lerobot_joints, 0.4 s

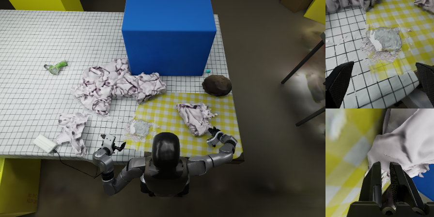R joints -42 -70 69 52 -50 -40 -36, 301 -299 30, 66 43 -62, 33 58 75, 9. L joints 22 40 72 -47 -20 71 -81, 164 274 188, 74 -34 -58, -39 -92 5, 82. Camera -161 19 1190, 47 1 -88, 2 -100 1
{"right_j1.pos": -42.0, "right_j2.pos": -69.5, "right_j3.pos": 69.3, "right_j4.pos": 51.7, "right_j5.pos": -49.9, "right_j6.pos": -39.6, "right_j7.pos": -36.5, "right_grip.pos": 11, "left_j1.pos": 21.9, "left_j2.pos": 39.9, "left_j3.pos": 72.1, "left_j4.pos": -47.0, "left_j5.pos": -20.0, "left_j6.pos": 71.2, "left_j7.pos": -80.9, "left_grip.pos": 100}

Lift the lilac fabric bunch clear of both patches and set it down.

{"right_j1.pos": -41.8, "right_j2.pos": -70.4, "right_j3.pos": 70.4, "right_j4.pos": 51.6, "right_j5.pos": -50.6, "right_j6.pos": -39.3, "right_j7.pos": -36.1, "right_grip.pos": 0, "left_j1.pos": 21.9, "left_j2.pos": 39.9, "left_j3.pos": 72.1, "left_j4.pos": -47.0, "left_j5.pos": -20.0, "left_j6.pos": 71.2, "left_j7.pos": -80.9, "left_grip.pos": 100}
